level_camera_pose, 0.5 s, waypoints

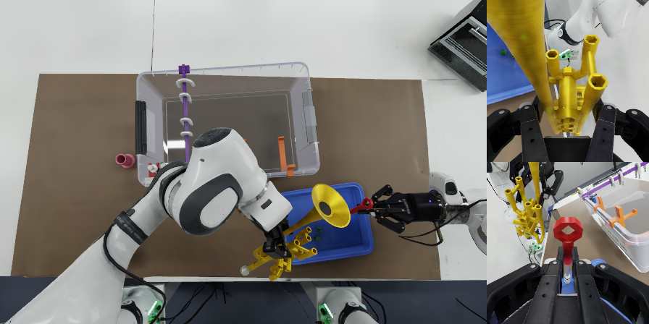R 330 628 -47, -97 24 -6, 6 44 90, 12. L 114 580 -125, 47 61 -63, -21 -62 -76, 57. Camera 891, 1 99 13, 100 -1 0
R582657238403524494506544590012 L529645219547561437479438424057

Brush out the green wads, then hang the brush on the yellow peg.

R581656239402521494504543590000 L532648214525581447435473428016
